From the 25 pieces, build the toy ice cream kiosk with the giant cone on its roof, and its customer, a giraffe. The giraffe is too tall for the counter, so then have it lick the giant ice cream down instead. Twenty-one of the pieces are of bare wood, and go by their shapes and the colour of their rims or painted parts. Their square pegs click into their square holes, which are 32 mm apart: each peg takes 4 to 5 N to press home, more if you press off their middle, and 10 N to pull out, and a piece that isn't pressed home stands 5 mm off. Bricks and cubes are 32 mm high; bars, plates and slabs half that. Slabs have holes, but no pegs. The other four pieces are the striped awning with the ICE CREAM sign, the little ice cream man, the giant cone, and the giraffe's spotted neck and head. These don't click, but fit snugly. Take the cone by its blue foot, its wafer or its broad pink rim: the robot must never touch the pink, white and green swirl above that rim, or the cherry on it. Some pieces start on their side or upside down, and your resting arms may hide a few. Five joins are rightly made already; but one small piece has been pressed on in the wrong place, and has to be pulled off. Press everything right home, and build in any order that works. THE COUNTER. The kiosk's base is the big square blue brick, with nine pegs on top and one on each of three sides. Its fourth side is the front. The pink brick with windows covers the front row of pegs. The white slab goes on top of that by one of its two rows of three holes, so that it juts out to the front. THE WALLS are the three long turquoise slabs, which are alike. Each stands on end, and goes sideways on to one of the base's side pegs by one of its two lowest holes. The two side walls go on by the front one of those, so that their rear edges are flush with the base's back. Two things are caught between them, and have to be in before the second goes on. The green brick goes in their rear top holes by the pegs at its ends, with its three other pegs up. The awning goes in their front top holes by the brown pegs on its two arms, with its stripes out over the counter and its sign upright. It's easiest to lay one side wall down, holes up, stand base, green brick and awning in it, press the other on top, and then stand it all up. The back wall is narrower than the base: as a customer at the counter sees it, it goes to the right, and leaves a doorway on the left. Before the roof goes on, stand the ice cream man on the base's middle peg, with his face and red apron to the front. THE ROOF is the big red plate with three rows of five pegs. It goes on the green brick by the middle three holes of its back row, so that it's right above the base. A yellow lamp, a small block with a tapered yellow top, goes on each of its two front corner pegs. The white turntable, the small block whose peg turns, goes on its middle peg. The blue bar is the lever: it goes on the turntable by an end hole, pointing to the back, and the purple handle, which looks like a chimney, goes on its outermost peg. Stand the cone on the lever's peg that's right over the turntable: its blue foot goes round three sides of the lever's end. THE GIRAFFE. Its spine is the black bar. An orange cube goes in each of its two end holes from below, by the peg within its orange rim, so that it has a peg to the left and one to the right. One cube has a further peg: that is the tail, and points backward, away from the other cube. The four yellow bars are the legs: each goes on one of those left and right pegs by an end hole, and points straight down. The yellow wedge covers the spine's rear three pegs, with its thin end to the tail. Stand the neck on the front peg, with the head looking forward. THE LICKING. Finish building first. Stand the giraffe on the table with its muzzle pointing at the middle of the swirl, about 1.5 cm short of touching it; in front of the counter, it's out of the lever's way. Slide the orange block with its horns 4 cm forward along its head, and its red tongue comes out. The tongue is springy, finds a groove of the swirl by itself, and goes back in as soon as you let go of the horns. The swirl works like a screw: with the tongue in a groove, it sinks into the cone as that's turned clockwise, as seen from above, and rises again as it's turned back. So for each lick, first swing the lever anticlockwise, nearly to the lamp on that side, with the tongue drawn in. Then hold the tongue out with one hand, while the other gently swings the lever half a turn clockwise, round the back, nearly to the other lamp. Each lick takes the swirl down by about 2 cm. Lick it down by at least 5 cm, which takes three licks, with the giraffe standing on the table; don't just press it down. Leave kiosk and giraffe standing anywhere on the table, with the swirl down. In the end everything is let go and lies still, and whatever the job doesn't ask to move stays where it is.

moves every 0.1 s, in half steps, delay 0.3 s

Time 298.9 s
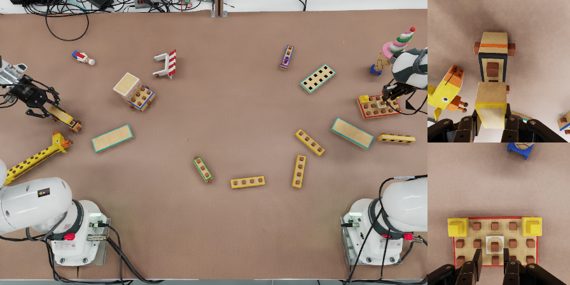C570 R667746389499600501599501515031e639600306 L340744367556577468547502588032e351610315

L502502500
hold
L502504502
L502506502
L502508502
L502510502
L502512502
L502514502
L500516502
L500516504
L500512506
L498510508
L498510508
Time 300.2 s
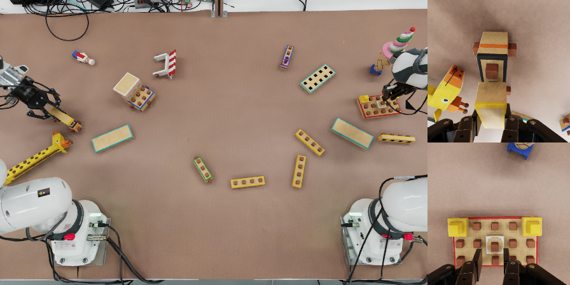C570 R667746389499600501599501515031e639600306 L341745366556576468548502588032e350611315

L498510508
L498510508
L498510508
L498510508
L498510508
L498510506
L498512506
L498516506
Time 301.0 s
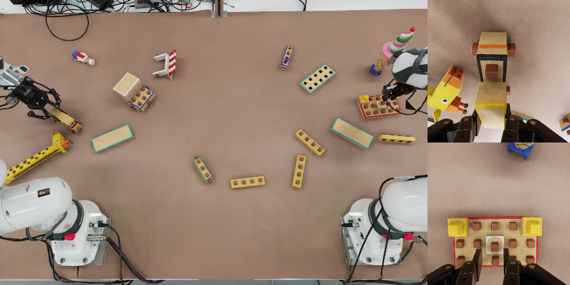C570 R667746389499600501599501515031e639600306 L341745366557576468548502588032e350611316

L498522506
L498528506
L498534506
L498540506
L498546506
L498550506
L498556506
L498560506
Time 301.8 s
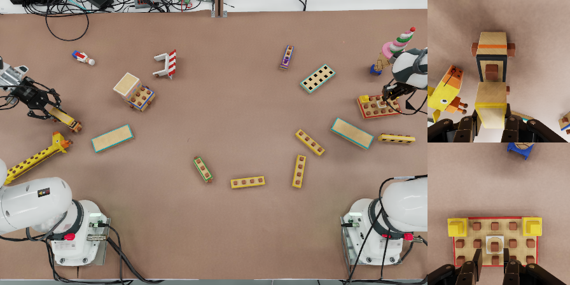C570 R667746389499600501599501515031e639600306 L341745366557576468547501588032e350611316

L496560506
L494554508
L494552508
L494552508
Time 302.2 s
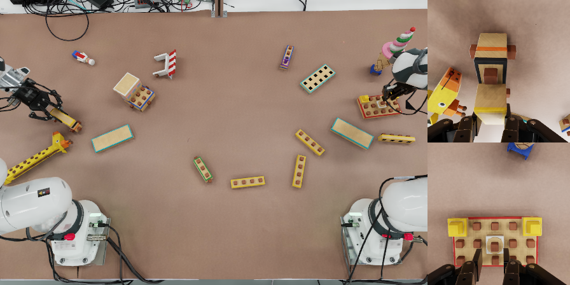C570 R667746389499600501599501515031e639600306 L341747366558575469547500588032e350612317

L494552508
L494552508
L494552508
L494552508
L494552508
L494556508
L494562508
L494566508
L494570508
L494570506500500506490
L500500500500500500490
hold
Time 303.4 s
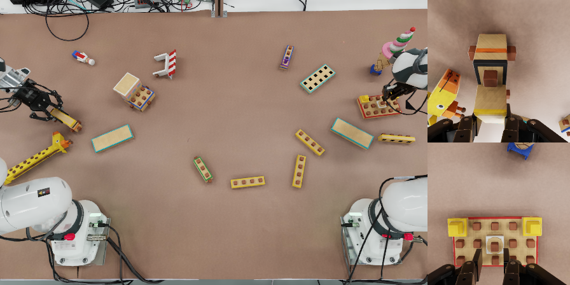C570 R667746389499600501599501515031e639600306 L342748366558575469547500588032e350612317

L500498500
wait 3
L500498500500500500519
L500498500500500500519
L500498500500500500519
L500498500500500500512
L500496500
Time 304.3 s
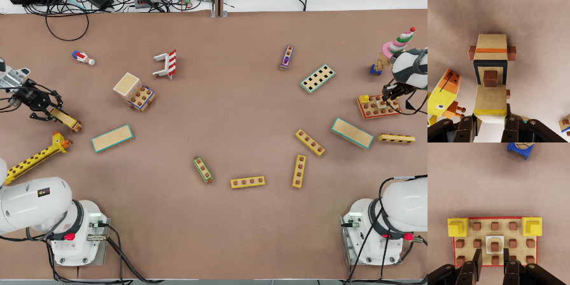C570 R667746389499600501599501515031e639600306 L342748366558575469547500588039e349612317

L500494500
L500494500
L500494500
L500494500
L500494500
L500494500
L498492502
L496488502
L492482506
L486474508
L478462512
L474452514
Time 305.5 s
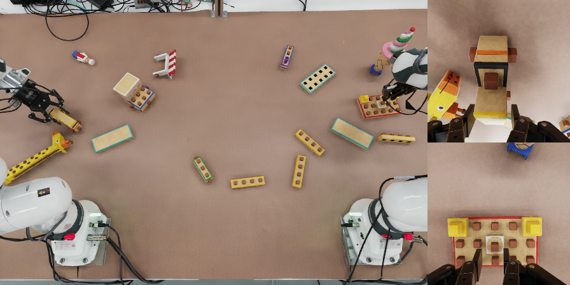C570 R667746389499600501599501515031e639600306 L341748366558575469547500588051e349612317

L468442513
L462438511
L462436507498502504500
L464436501498504510500
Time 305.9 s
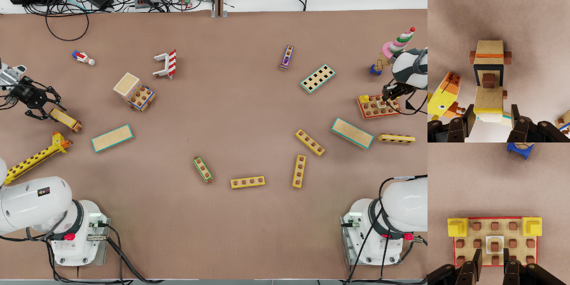C570 R667746389499600501599501515031e639600306 L338745369559575471546498589051e349612317

L466440497502504520505
L468444497506504528505
L474456494505502532505
L484470490505500532500
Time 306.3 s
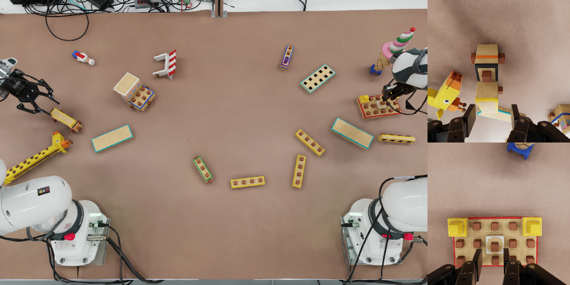C570 R667746389499600501599501515031e639600306 L334739373558577473547496588051e348611315

L498488480502500524500
L504500474500500516500
L506506472496500512500
L502506474494500510500
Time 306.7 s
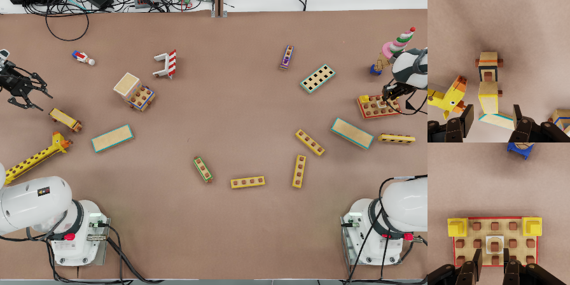C570 R667746389499600501599501515031e639600306 L330735375548584477548497588056e351608311

L502504476494500510500
L502502480496500510500
L500498482496500510500
L498494482496500508500
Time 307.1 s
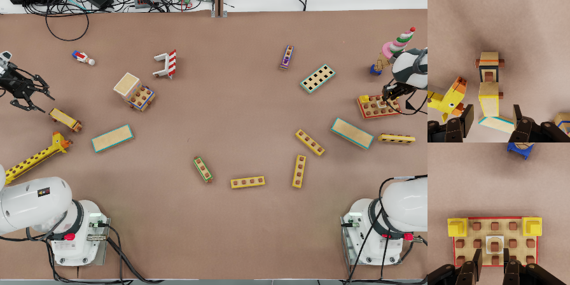C570 R667746389499600501599501515031e639600306 L331737374547585477547497588056e352606309

L498492484496500508500
L498490484496500508500
L498490484496500508500
L498490484496500508500
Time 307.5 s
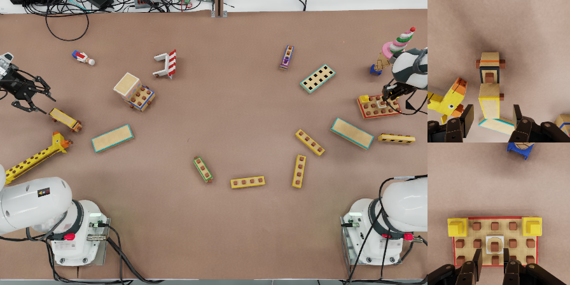C570 R667746389499600501599501515031e639600306 L332738373547585477547497588056e352606309

L498490484496500508500
L498490486496500508500
L498490486496500508500
L498490490498500506500
L498492492
L498496492
L498496492
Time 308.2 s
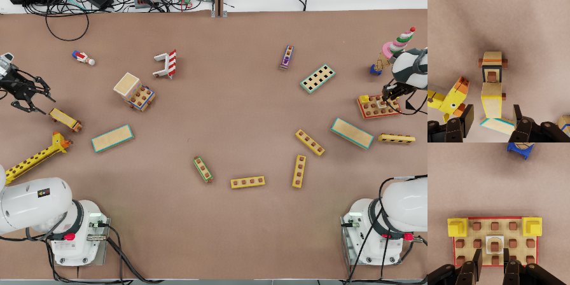C570 R667746389499600501599501515031e639600306 L332737372545586476548499588056e353606308

L498496492
L498496492
L496496494
L496496494
L496494494
L498494494
L498494494
L498494494
L498496494
L498496494
L498496494
L498496494
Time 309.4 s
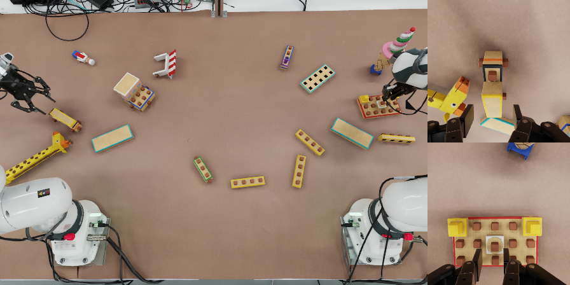C570 R667746389499600501599501515031e639600306 L332737372545586476548499588056e353606308

L498496494
L498496496
hold
hold
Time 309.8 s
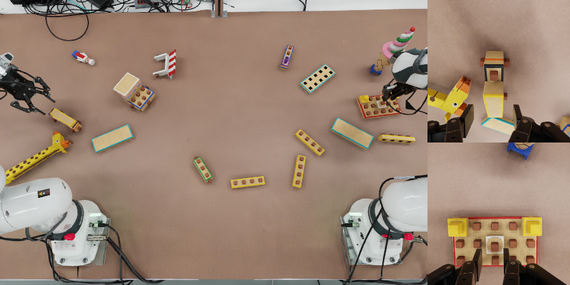C570 R667746389499600501599501515031e639600306 L331737372544586476548500588056e353605308

hold
hold
hold
L506512498
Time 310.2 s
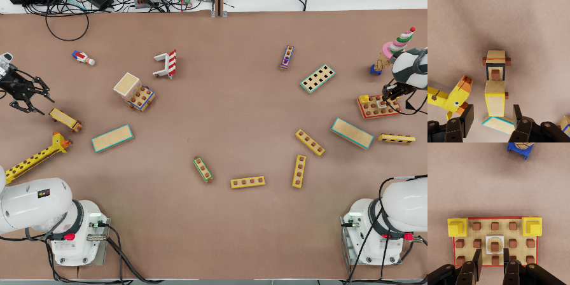C570 R667746389499600501599501515031e639600306 L331736371544587476548500588056e353605307

L510522494
L518538490
L522546488
L520540492
L520538496
L518534500
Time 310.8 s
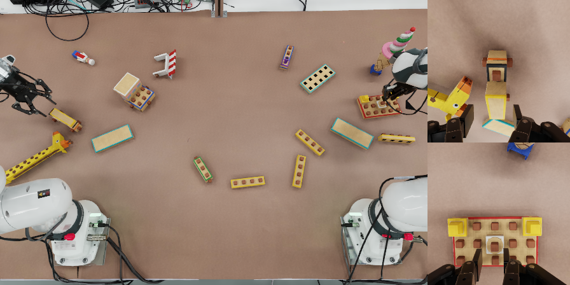C570 R667746389499600501599501515031e639600306 L333740370543587476548501588056e354605307

L518534504
L518532506
L518532508
L518532510
